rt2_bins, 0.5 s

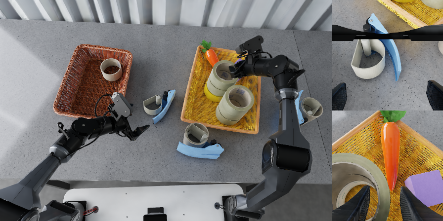R 482 -309 159, 56 31 -77, 48 -88 0, 33. L 308 58 107, 46 -65 -60, -82 -57 0, 94. Camera -2 -1 868, 40 -5 -92, -4 -100 4

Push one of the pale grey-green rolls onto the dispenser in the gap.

0 128 128 128 128 128 128 168 120 124 128 128 127 127 13
